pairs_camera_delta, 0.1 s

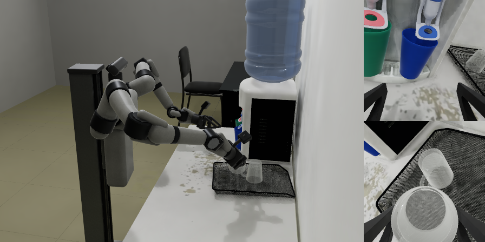R 235 156 1682, 50 32 81, 55 61 -58, 66. L 181 27 2099, 89 31 -34, -36 2 -93, 82. Base. Camera 873, 0 -94 -34

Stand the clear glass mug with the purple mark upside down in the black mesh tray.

R: position x=+11 y=+4 z=-5 rotation rx=-6.0 ry=-0.4 rz=+0.1 grip=-7 | L: position x=+14 y=-2 z=+21 rotation rx=+4.6 ry=-1.9 rz=-3.0 grip=-1 | base forward=+0 left=+0 turn_left=+0.0
